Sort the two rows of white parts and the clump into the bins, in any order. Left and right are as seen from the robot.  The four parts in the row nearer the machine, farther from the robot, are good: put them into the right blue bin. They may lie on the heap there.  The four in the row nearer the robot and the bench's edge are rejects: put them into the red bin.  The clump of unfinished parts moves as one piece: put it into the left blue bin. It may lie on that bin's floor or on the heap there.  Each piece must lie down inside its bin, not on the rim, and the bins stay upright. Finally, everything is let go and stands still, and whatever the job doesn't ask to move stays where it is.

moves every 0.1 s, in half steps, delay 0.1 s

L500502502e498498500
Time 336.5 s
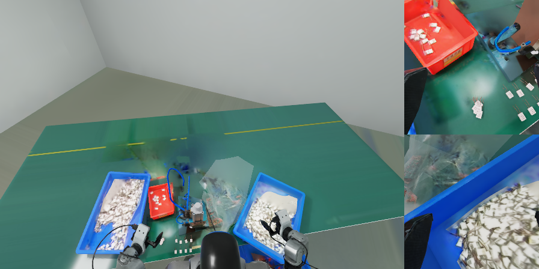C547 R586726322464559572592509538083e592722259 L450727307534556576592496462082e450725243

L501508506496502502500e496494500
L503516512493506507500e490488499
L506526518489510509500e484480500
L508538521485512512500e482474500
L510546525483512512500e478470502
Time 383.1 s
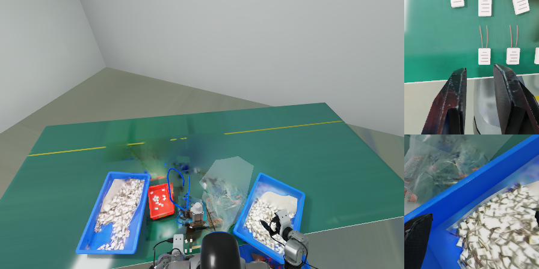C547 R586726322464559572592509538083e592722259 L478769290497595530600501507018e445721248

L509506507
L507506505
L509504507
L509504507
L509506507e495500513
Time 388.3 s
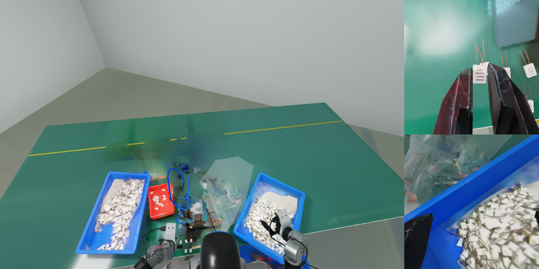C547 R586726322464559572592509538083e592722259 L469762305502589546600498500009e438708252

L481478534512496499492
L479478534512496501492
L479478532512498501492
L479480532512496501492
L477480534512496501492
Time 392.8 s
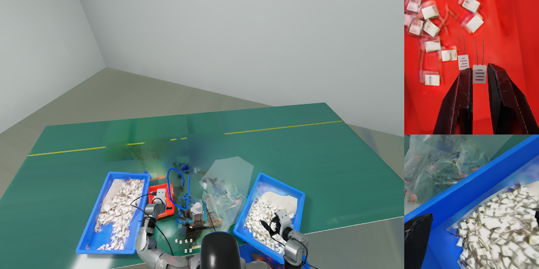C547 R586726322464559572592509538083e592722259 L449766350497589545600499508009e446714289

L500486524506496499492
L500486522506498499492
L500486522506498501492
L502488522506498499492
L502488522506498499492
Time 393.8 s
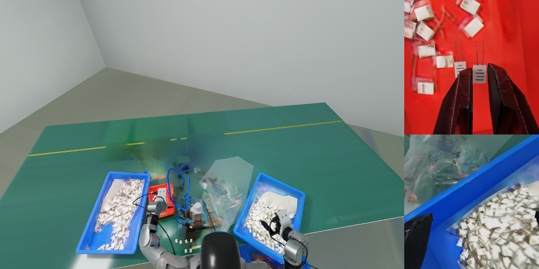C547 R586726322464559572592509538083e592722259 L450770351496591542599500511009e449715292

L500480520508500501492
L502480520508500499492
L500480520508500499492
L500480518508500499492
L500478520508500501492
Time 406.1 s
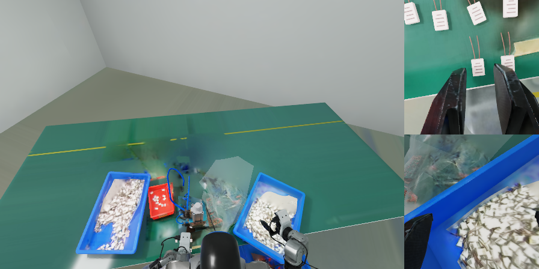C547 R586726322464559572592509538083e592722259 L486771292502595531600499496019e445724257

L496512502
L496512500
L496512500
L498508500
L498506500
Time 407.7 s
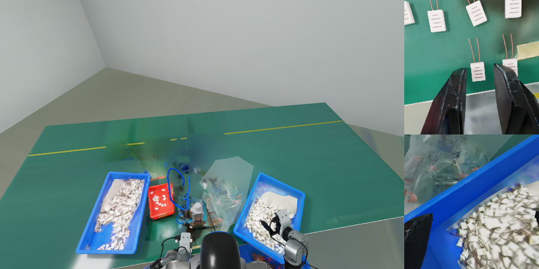C547 R586726322464559572592509538083e592722259 L486774293502595531600499497019e445725257

L498502500498500502481
L498502500498500502481
L500502498498500502492
L502502496498500500492
L502502496498500500492
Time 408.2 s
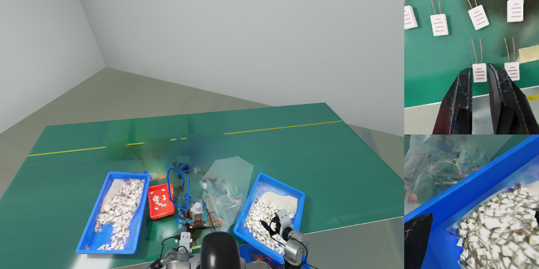C547 R586726322464559572592509538083e592722259 L486774293501595531600500497009e445725257

L502502496
L502502496
L502502496
L502502496
L502502496
L502502496
L502502496
L502502496
L502502496
L502502496
L502502496
L502502496
L502502496
L494492499500500496492
L486484501499500492492
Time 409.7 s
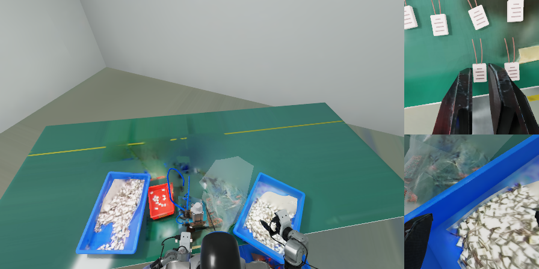C547 R586726322464559572592509539083e592722259 L485774293501595531600500496009e445724257

L482474506501500490492
L491470515505500487492
L490470521507498489492
L488472523509498491492
L486474525509496493492
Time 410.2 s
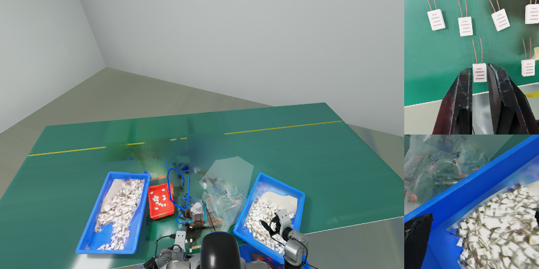C547 R586726322464559572592509539083e592722259 L480770294504595531600497497009e440716257

L487476527511496493492
L487476529512496495492
L485476530514496497492
L485476534514496497492
L483476534514496499492
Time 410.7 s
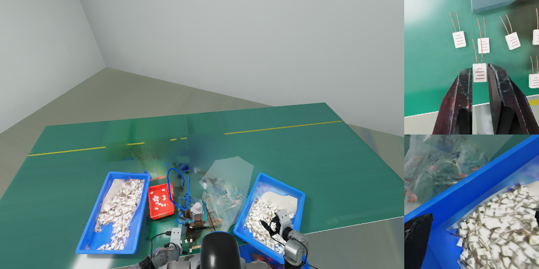C547 R586726322464559572592509539083e592722259 L476766298505593536600495499009e438709256

L481476536514496499492
L479480532514496499492
L479480534514496501492
L479478536514496503492
L478478538516494502492
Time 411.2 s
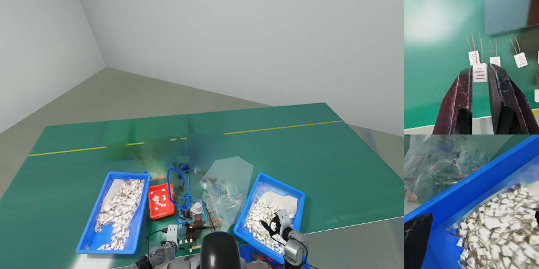C547 R586726322464559572592509539083e592722259 L472763303504591542600494502009e437705255

L477480534514494503492
L477480536514494503492
L476478539516494502492
L475478537514494503492
L476478539515496505492
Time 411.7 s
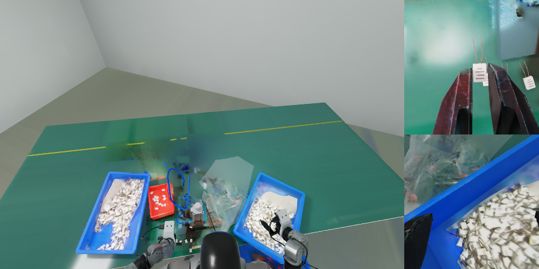C547 R586726322464559572592509539083e592722259 L468760308501587549600495505009e437703255

L476478541517496504492
L478480538514494503492
L476478539517494504492
L476478539515494505492
L476478539515494505492
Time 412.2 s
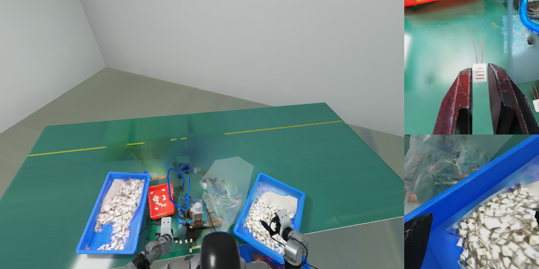C547 R586726322464559572592509539083e592722259 L463758313498584555600497509009e437702255

L476478539514494503492
L476478539514494503492
L476478541515496505492
L474478543515496505492
L476480541513496505492
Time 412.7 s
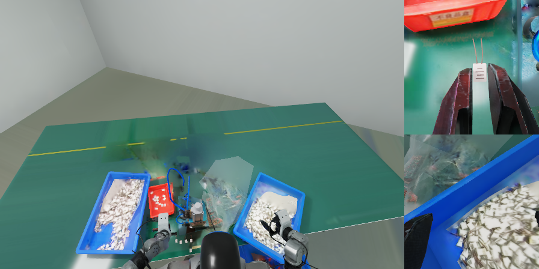C547 R586726322464559572592509539083e592722259 L459756319494580560599498512009e436702257

L475482537512494503492
L476480539512494503492
L476482539510494503492
L476482539510496503492
L478484538508496503492
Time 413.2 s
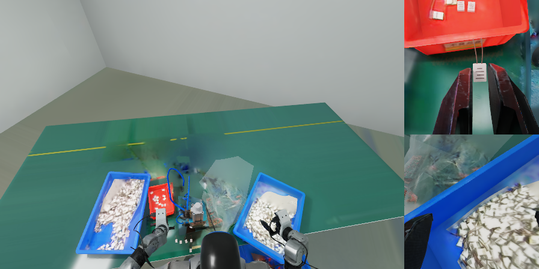C547 R586726322464559572592509539083e592722259 L455754326491576564599499515009e436703259

L478486538506496503492e502516516
L480486538506496501492e502518518
L479492534
L477494536
L482494540502498500492
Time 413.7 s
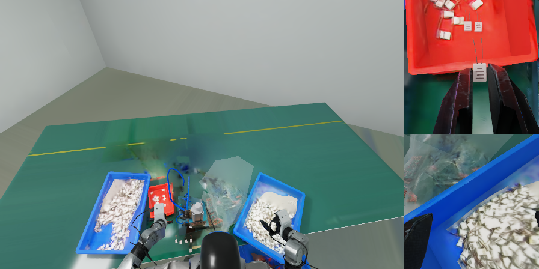C547 R586726322464559572592509539083e592722259 L452753333489575565599499517009e437706263

L481500536498496500492
L481506534496496500492
L483512530494496499492e511530531
L485512530492496499492e513532531
L482512526492496501492
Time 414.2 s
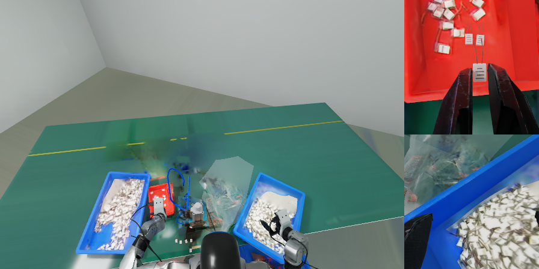C547 R586726322464559572592509539083e592722259 L451756339491578561598498518009e438709270

L478506526494496503492
L484506520
L488504521498496500492
L490502521498496500492
L490500521498496500492e512518521
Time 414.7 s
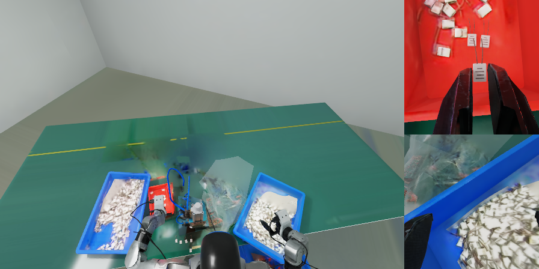C547 R586726322464559572592509539083e592722259 L449761342490583555598499519009e440713275

L490500519498496500492e512518519
L488496519500496500492
L484490520
L490492519502496500492
L494494519
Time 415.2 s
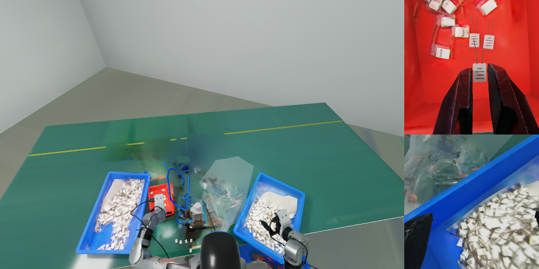C547 R586726322464559572592509539083e592722259 L448764343489585551598500520009e442716279

L494492519502498498492
L494492517
L496490518502498500492
L496492517
L496492517502498500492
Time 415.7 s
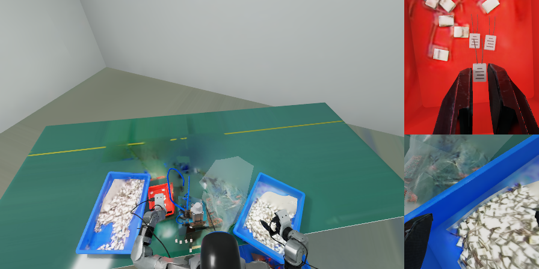C547 R586726322464559572592509539083e592722259 L448766344490587548598500521009e443717281

L494490517e509508511
L496490518502498498492e509506513
L494488519
L490488519504496500492
L496490518
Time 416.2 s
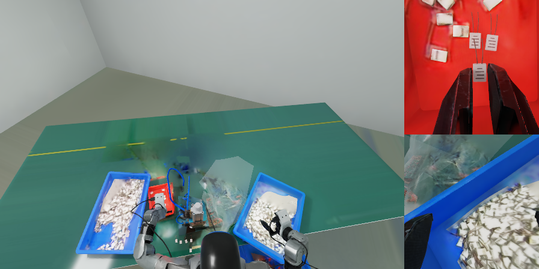C547 R586726322464559572592509539083e592722259 L448768344490589545598501521009e445718283

L496490518502498500492
L496488517
L498486516
L497486514506498497492
L500484516506498497492
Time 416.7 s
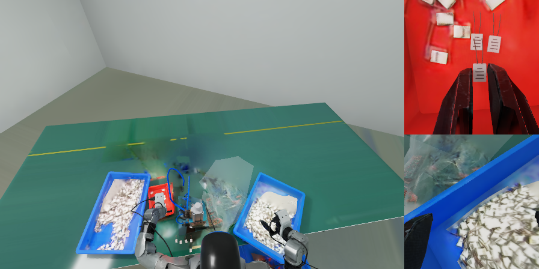C547 R586726322464559572592509539083e592722259 L448769345490590543598501521009e446718284

L498482516508498499492
L498482516508498499492
L498482516508498499492
L498480518508498499492
L498480516508500499492
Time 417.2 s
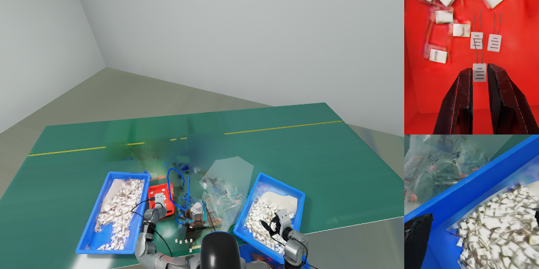C547 R586726322464559572592509539083e592722259 L448770345490590543598501522009e446718284

L500480516508500499492
L498480518508498499492
L498480516508498499492
L498480516508498499492
L498480516508498499492
L498480516508498499514
L498480518508498499513
L498480516508498499510
L497484514506500499500
L499484512
L499486512
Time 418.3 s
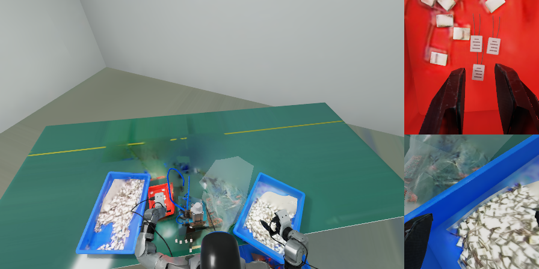C547 R586726322464559572592509539083e592722259 L448769345490589544598500522020e446718284

L499476508508500501500
L500464504510502501500
L502456500512502501500
L506452501512504499500
L508452499514504499500
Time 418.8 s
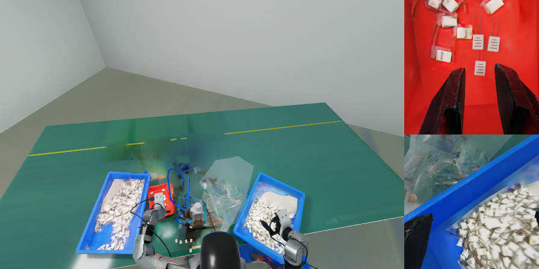C547 R586726322464559572592509539083e592722259 L447766344489588546598501521020e444717282

L506454497514504499500
L506454495514504499500
L508452497514504497500
L507454493514504497500e496506478
L507458491514504499500e498510476
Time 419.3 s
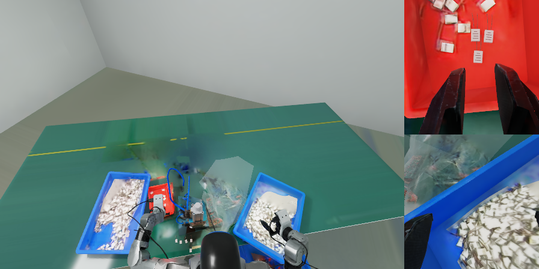C547 R586726322464559572592509539083e592722259 L448759340491586551598500517020e441715276

L507460489514504499500
L503458488512504501500
L506464483512504499500
L508470481512506499500
L508472481512506499500e501510470
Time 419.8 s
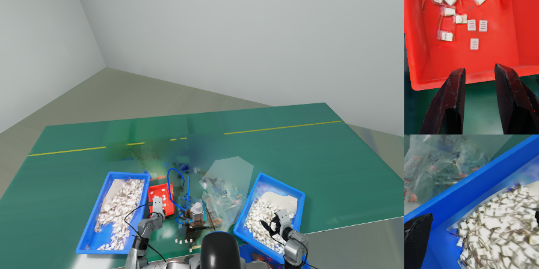C547 R586726322464559572592509539083e592722259 L450755335493583555599499514020e440716270

L509474485512506499500e503512474
L510480481508506499500
L508484477506504501500
L512488479506506499500
L516492478504506498500
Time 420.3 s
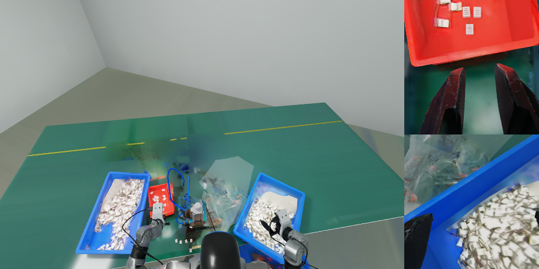C547 R586726322464559572592509539083e592722259 L452753328496581558599498510020e441718263

L516492480504506498500
L518494478502506496500
L518498478502506496500
L520498478500508496500
L520500480500508496500
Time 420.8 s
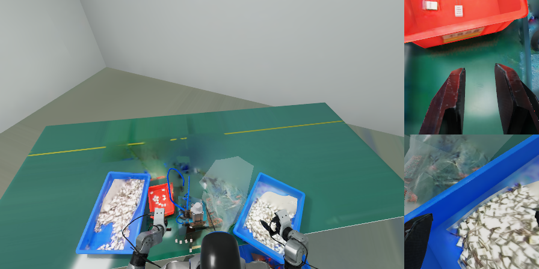C547 R586726322464559572592509539083e592722259 L455754322500582557600496506020e441719258

L520502480498508498500
L522502478498506496500
L522504478498506496500
L522506478498506496500
L520506478496508496500e497490486
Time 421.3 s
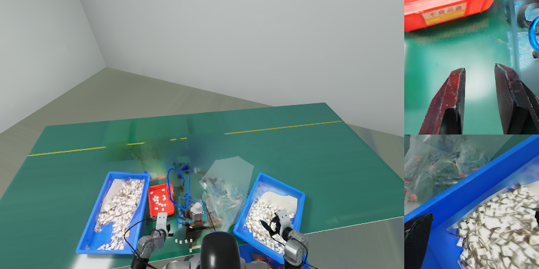C547 R586726322464559572592509539083e592722259 L460756317505584555600494501020e442719254

L520506478496508498500e495486488
L522508480496506496500
L526508481496506496500
L524510480496506496500
L526510475494508497500
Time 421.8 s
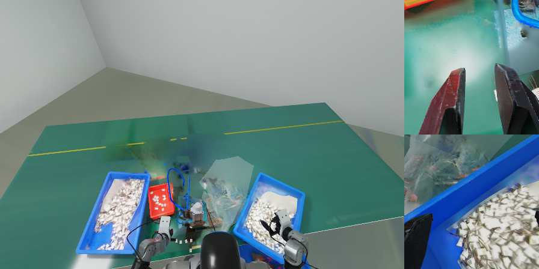C547 R586726322464559572592509539083e592722259 L464758312509586551600493496020e442718252

L524512476494506497500e497490492
L524512476492506497500e495488494
L524512478494506497500
L524510480496506496500
L524512478494506499500
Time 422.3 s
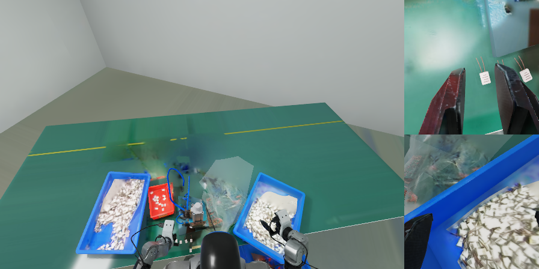C547 R586726322464559572592509539083e592722259 L469760307513588546599490491020e442717250

L524512478494506499500
L526512477494506499500e496492500
L526510479494506499500e496492500
L526512477494504499500
L528512477494504497500
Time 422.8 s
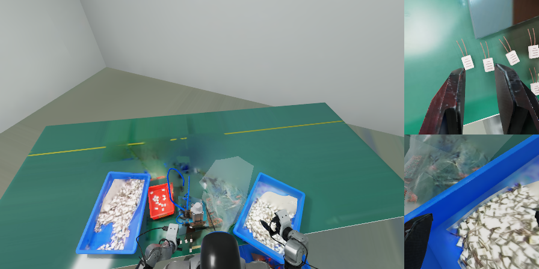C547 R586726322464559572592509539083e592722259 L474763302515590541599489487020e442717250

L528510477496504498500
L528510479496504500500
L528510479496504498500
L521508484e498498504
L519506486e496496504
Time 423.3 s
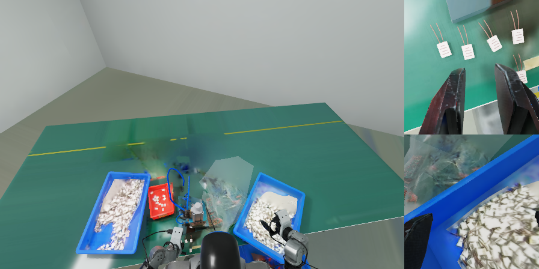C547 R586726322464559572592509539083e592722259 L480765298517591537598488485020e443719250

L521506486498502500500
L527506483
L525506484496502500500
L517504488
L515504488
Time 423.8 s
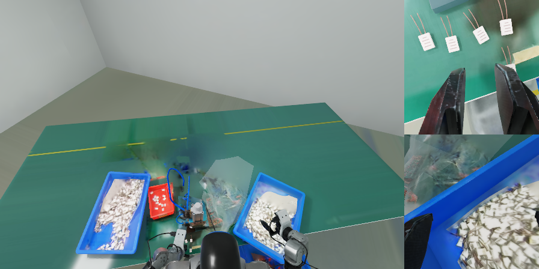C547 R586726322464559572592509539083e592722259 L483767296516592536598489484020e444720250

L519504486
L521504488
L517502490
L517502490500502500500e500504504
L515502490
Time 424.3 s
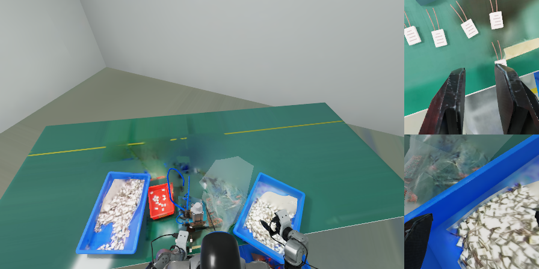C547 R586726322464559572592509539083e592722259 L486767294516592535598489484020e445722251

L515502490
L511502491
L513500493
L511500493
L515500492
